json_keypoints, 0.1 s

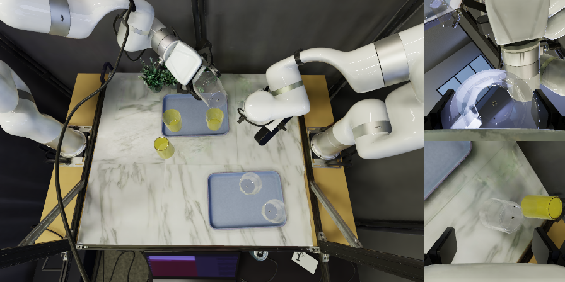R 118 -213 163, 51 -13 -85, 62 -63 47, 88. L 81 -49 323, -71 -69 -9, 51 -60 62, 81. Camera -282 -56 872, 33 0 -94, 1 -100 0
{"right": {"points": [57.2, -197.1, 265.4, 85.3, -178.9, 138.3, 151.5, -247.1, 188.7]}, "left": {"points": [166.7, 34.4, 333.2, 106.7, -79.3, 354.3, 55.3, -18.5, 291.6]}}

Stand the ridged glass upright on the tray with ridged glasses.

{"right": {"points": [101.2, -221.3, 245.8, 106.3, -200.0, 115.9, 166.5, -283.6, 149.9]}, "left": {"points": [166.7, 34.5, 333.1, 97.7, -68.6, 343.3, 64.2, -29.0, 302.3]}}
